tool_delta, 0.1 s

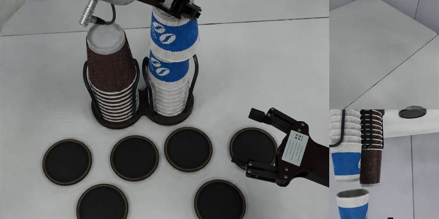R 116 535 242, -92 1 40, -40 0 -92, 64. L 12 452 410, 41 77 49, 78 -2 -62, 56. Camera 782, 0 88 47, 100 0 0

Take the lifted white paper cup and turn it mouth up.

R499501515500500500500 L443541486499498492496
